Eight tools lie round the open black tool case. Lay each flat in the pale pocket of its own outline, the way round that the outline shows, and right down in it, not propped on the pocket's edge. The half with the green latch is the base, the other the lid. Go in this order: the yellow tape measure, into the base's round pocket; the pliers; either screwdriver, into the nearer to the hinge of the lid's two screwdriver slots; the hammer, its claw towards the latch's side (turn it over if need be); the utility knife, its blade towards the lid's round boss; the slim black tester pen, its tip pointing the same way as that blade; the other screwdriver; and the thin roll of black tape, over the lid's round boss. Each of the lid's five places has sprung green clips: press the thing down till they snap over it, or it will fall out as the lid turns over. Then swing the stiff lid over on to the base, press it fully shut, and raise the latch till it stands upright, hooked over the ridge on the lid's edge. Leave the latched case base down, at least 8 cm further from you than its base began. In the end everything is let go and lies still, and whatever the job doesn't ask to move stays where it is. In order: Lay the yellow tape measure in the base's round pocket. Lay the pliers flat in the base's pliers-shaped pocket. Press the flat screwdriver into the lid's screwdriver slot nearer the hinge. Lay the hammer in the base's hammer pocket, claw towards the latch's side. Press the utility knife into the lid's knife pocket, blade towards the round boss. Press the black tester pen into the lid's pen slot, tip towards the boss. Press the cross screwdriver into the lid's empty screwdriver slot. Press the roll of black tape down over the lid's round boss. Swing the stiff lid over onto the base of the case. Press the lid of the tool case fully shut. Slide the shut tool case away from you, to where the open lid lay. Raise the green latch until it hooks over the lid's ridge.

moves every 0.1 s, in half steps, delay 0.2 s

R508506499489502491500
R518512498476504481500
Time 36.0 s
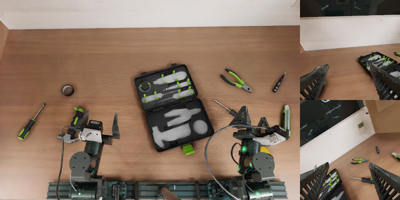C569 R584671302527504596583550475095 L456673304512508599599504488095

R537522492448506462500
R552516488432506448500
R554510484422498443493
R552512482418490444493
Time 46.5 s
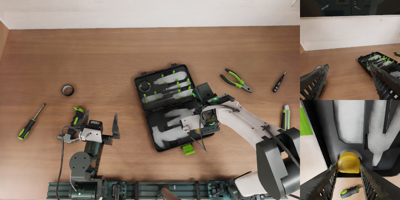C569 R550715301502600500476501597051 L456673304512508599599504488095

R499516494494498497490
R499516494494498497490
R499516494494498497490
R499516494494498499490
R499516494494498499490
R499514494494498499490
R499514494494500499490
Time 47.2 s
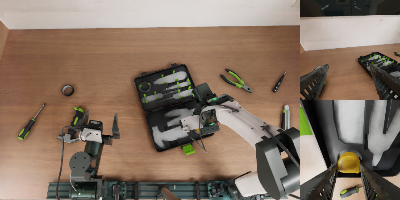C569 R550715302502600500475501597051 L456673304512508599599504488095

R499514494494500499490
R499514494494498499490
R499514494494498499490
R498512496
R498510496496500500490
R500502498
R500496500500500500490
R500482500504500502490
R500470502508500503490
R498458504511500505490
R498452504513500508490
R498458504511500507490
R498466504509498507490
R498480502506498505490
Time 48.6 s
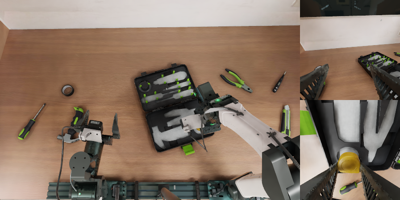C569 R550710302500600505475495597051 L456673304512508599599504488095

R498488502
R498496502
R498500502
hold
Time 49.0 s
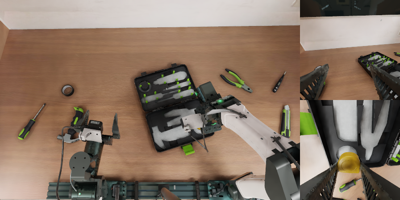C569 R550709303499600507475493597051 L456673304512508599599504488095

hold
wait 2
R498498502
R494498503502496502490
R494498503
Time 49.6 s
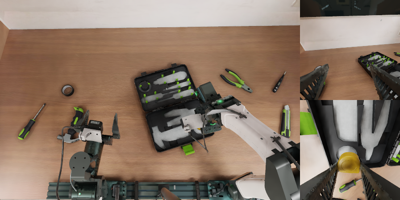C569 R550709303499600508475493597051 L456673304512508599599504488095

R494498503502494500490
R496500502
R496502500500496500490
R498512496494498497490
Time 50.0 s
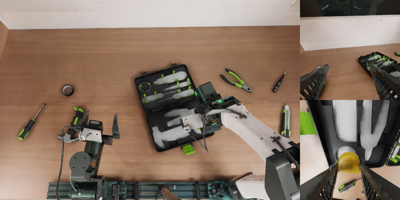C569 R550709303499600508474492596051 L456673304512508599599504488095

R501522490490498497490
R501530488487498494490
R502530486487498494490
R501530488487498494490
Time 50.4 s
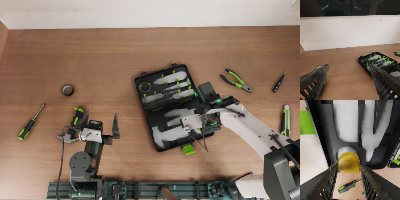C569 R550710303500600506473494596051 L456673304512508599599504488095

R501528488489498495490
R499524492490498497490
R498518498494498497490
R498512498
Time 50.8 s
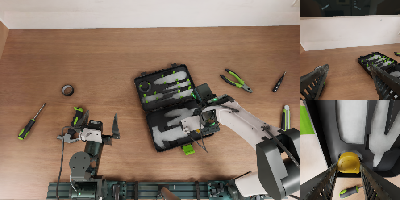C569 R550715301503600499473501596051 L456673304512508599599504488095

R498508498
R498504498
R498504498
R498504498
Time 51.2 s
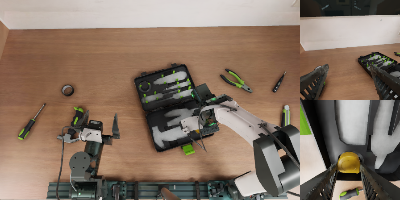C569 R550716301503600498473503596051 L456673304512508599599504488095

R498504498
R498504498
R498504500
R498504500
R498504498
R498504498
R498504498
R498504500
R498502500
R500500500
R500500500500500500516
R498500500500500500516
R498500500500500500513
hold
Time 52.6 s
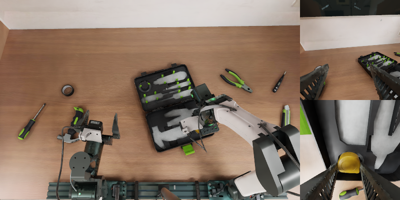C569 R550716301504600498473503596052 L456673304512508599599504488095

R502496502
R502496502
R502486502504502502500
R500476502508502503500
R499450506513502506500
R499426506517502508500
R507414513515506508500
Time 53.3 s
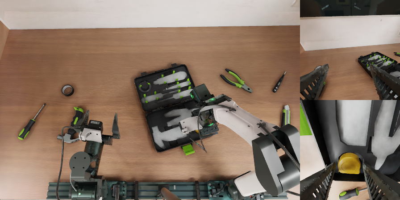C569 R550716301503600499472502596065 L456673304512508599599504488095

R511408525513508508500
R537426563511524505500
R564444592511538505500
R590468613507550505505
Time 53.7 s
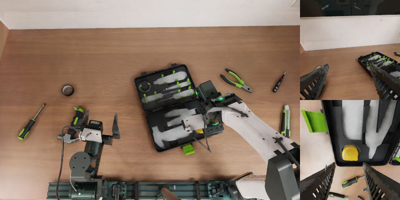C569 R552704301502600503475498597065 L456673304512508599599504488095

R601488616502556504505
R604494615500556504506
R600492612501556506500
R600492614503560506500
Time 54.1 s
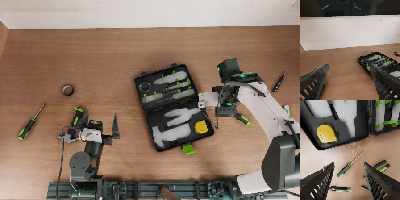C569 R564700317501600506497494600070 L456673304512508599599504488095

R603492617503564506500
R603496617501564506505
R603498617502564504505
R582516592504554504500
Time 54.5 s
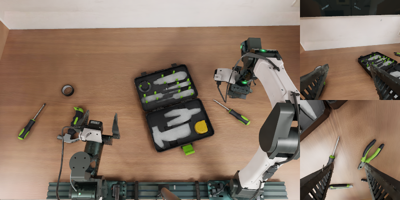C569 R584700339502600505532495595074 L456673304512508599599504488095

R560532569506544503500
R532536534502528502500
R514534518502516502500
R509518509502510502500
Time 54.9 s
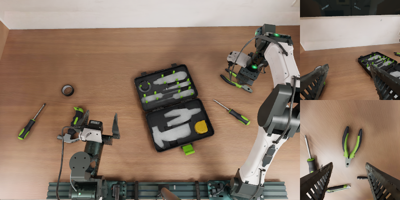C569 R596704353502600504554496584077 L456673304512508599599504488095

R507508505502508502500
R506508499500506502500
R506508499500506502500
R506508499498506502500
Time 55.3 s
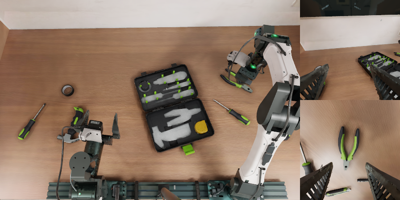C569 R597706355502600505557495582077 L456673304512508599599504488095

R506508497498506504500
R504508496498506502500
R504504498
hold
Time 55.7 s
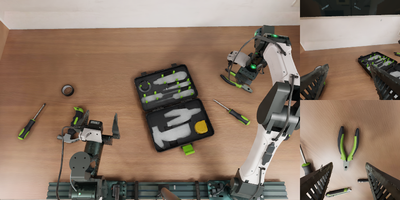C569 R598706355502600505558495581077 L456673304512508599599504488095

hold
hold
R498516498498506502500
R495532493496510502500
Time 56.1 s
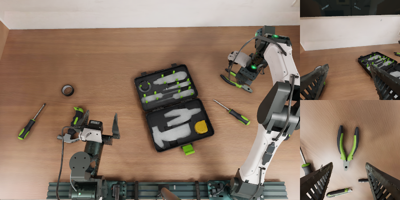C569 R598707355502600504559495580077 L456673304512508599599504488095

R493554489492514503500
R493570487488512503500
R493568489488508503500
R495558491490504503500
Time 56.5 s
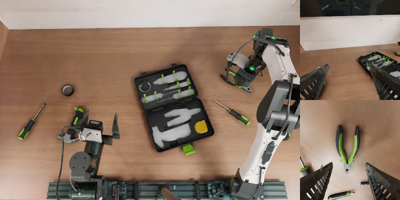C569 R598711354501600502563498578077 L456673304512508599599504488095

R494532495
R496514498
R496504502
R496504500
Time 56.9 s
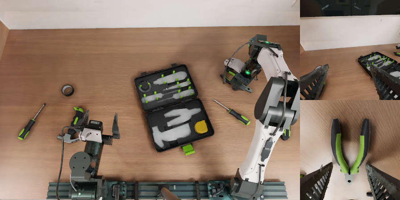C569 R597720353500600497565503576077 L456673304512508599599504488095

R496504500
R496504500
R496504500
R496504498
R498504498
R498504498
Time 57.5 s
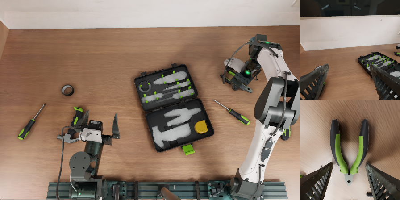C569 R597720353500600497565502576077 L456673304512508599599504488095

R498502498
R498502498
R498502498
R498502496500500500460
R500502496500500500460
R499502492498500500460
R499502492498500500460
R499502492496500500460
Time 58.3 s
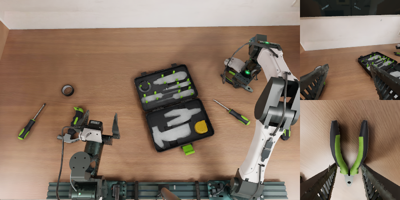C569 R598720354500600499566501576056 L456673304512508599599504488095

R499502494496500500460
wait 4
R502490498
R502478498
R498454502502498500490
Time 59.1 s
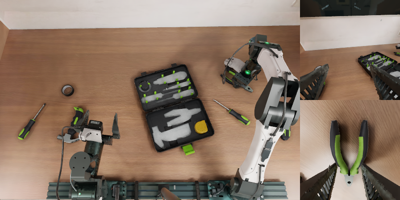C569 R598720354500600499566501576056 L456673304512508599599504488095

R495428507506494499490
R466418502514478498490
R434410500523462497490
R397410482526444499490
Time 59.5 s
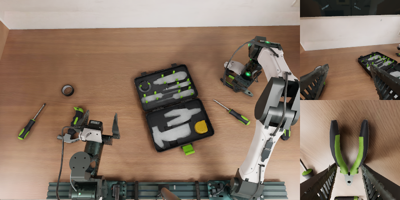C569 R596719347498599489566510575056 L456673304512508599599504488095

R378412474530432499490
R375424466528428501490
R376434460526428503490
R376440460524428505490
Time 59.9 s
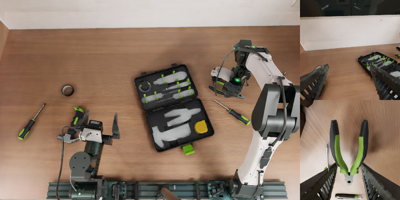C569 R582714340500600491548509587056 L456673304512508599599504488095

R374442459524428505490
R370444461525428507490
R370446461525430509490
R383460468523442509490
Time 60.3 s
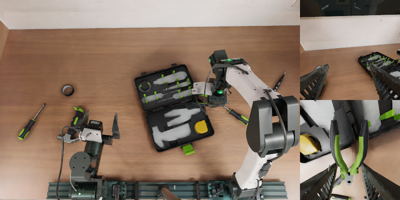C569 R559710326501600493507506600056 L456673304512508599599504488095

R394474476521454508490
R419492489519472508490
R436500497517486508490
R455494507517494508490
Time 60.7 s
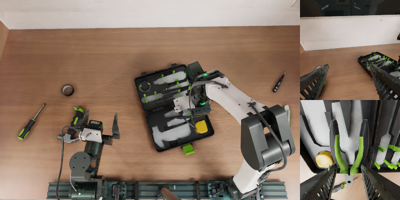C569 R542711317501600497477503597056 L456673304512508599599504488095

R467490510515500508490
R470484513513500510490
R470482513509500513490
R470480513509498513490
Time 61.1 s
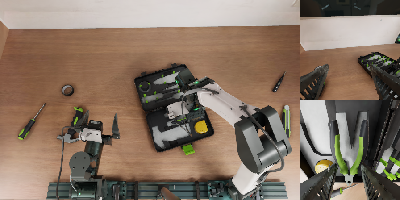C569 R538714315503600500473501596056 L456673304512508599599504488095

R470480513509498513490
R470480513509498513490
R470480513509498513490
R473480511507498513490
R477480509507496513490
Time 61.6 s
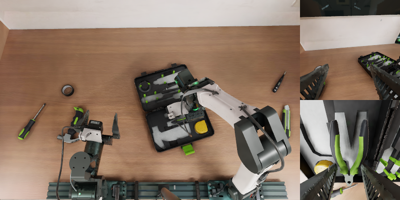C569 R538714315504600501473500596056 L456673304512508599599504488095

R489482507505498507490
R503482512506500501490
R507488509
R507492509
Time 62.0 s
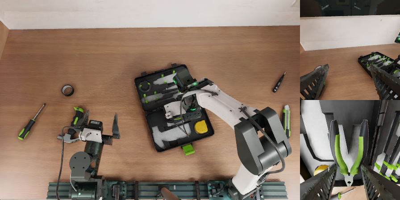C569 R533713316496600502473497596056 L456673304512508599599504488095

R507494509
R507494509
R507494509
R503494508
R501496506
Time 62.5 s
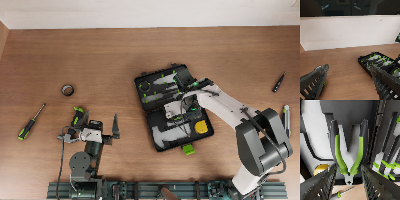C569 R533712316497600503472496596056 L456673304512508599599504488094

R500498504
hold
hold
hold
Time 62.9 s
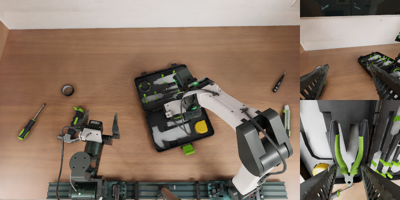C569 R533711317497600505472495596056 L456673304512508599599504488094

hold
hold
R498500498
R496500498
R496500500500498500490
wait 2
R498508496
R501514494496500500490
R503522490492500497490
R504530486491500495490
R504538486489500495490
R506546485487500494490
R506550483485500492490
R506548483487500492490
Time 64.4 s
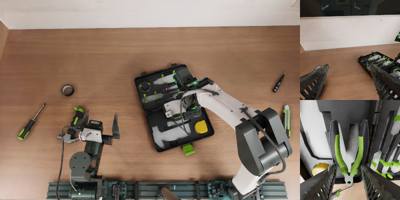C569 R534712317498600504472496596056 L456673304512508599599504488094

R504542486489500495490
R503538488491500495490
R503532488491500495490
R503528490492500497490
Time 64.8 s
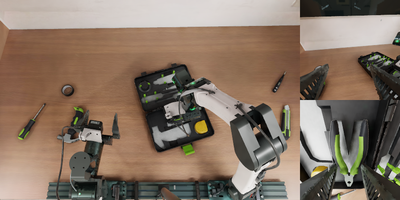C569 R534716316500600500472500596056 L456673304512508599599504488094

R501524492494500497490
R501524492494500497490
R501524492494500497490
R501524490494500497490
R501520492
